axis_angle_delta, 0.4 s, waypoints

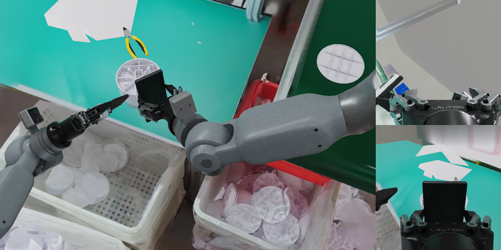R 608 6 127, 84 27 -47, 30 -95 -1, 76. L 535 81 232, 7 -89 45, -59 32 74, 100. Camera 109 27 865, 46 -11 -88, -23 -97 0

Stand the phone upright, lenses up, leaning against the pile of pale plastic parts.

right position: 0.1 -0.1 -0.3; rotation: -0.95 -0.16 -0.25 1.0; gripper: 5.5
left position: 0.0 0.0 0.0; gripper: 10.1
